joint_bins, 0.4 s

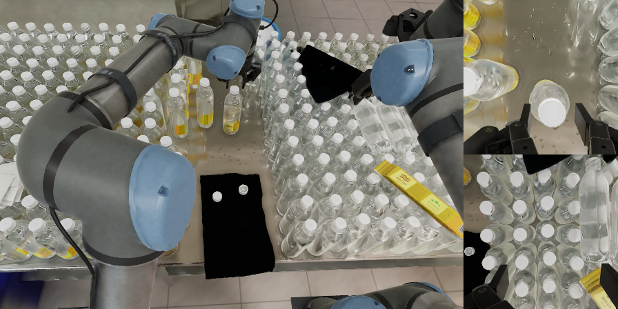R joints -81 -73 -99 -85 88 7, 438 -380 406, 23 0 -97, 2 -100 0, 88. L joints -112 -122 -67 -68 95 -24, 670 -85 233, 23 0 -97, 2 -100 0, 45. Camera -3 -1 864, 54 -8 -84, -5 -100 7

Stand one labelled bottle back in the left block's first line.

128 128 128 128 128 128 255 128 127 123 135 128 128 134
